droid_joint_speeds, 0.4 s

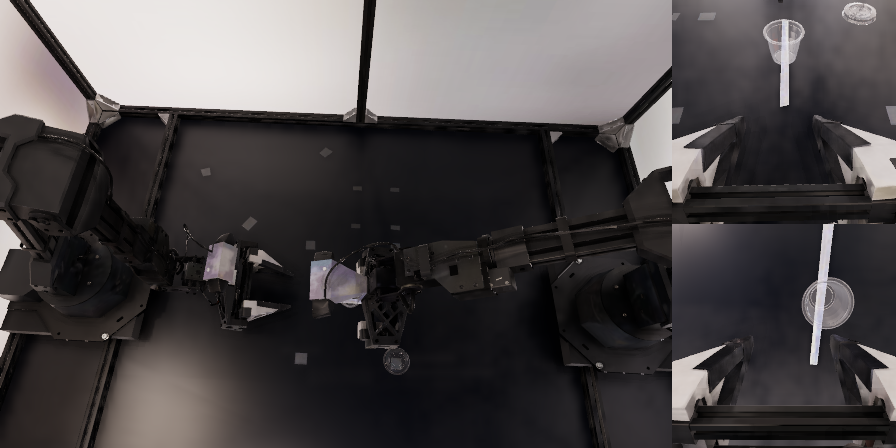R joints 3 17 16 -1 46 1, -23 -25 67, -1 20 -98, 100 5 0, 60. L joints 0 21 71 -1 -67 0, 9 120 35, 2 -90 -43, -100 -2 -1, 53. Camera -202 17 782, 42 2 -91, 6 -100 0

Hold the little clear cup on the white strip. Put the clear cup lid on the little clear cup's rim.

[0.25, -0.26, 0.60, -0.03, -0.69, 0.03, 0.01, -0.01, 0.05, -0.17, -0.01, 0.12, 0.00, 0.10]
